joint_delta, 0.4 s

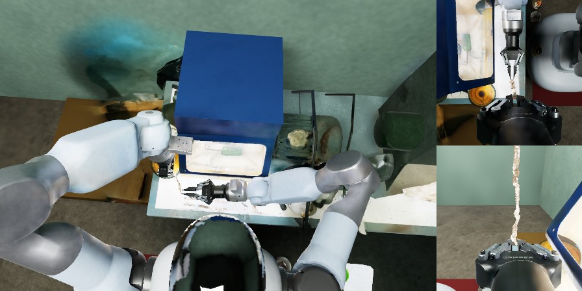R joints -161 -63 72 98 62 32 -1, 311 142 132, 0 95 -31, 100 0 0, 12. L joints -108 -71 133 -125 -85 24 44, 313 161 361, 0 -4 -100, -100 1 0, 10. Camera 17 8 1299, 39 1 -92, 7 -100 2

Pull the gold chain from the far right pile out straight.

R498496502499501498503515 L500500500500500500500494
